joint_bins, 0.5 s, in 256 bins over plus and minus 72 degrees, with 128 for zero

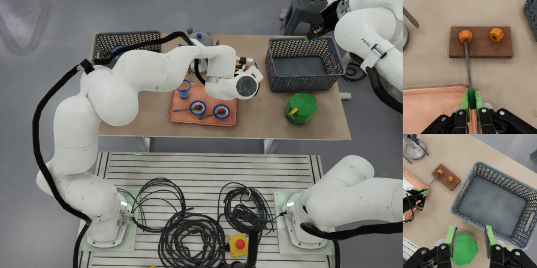R joints 46 -33 -37 -125 -12 123 -15, 517 -368 345, 39 22 -90, 50 -87 0, 40. L joints -22 34 -35 -100 70 133 -94, 512 -134 46, 58 -4 -81, -5 -100 1, 9. Camera -226 25 1047, 45 0 -89, 1 -100 1

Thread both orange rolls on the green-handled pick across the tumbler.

128 128 128 128 128 128 128 126 128 131 129 132 128 128 131 0
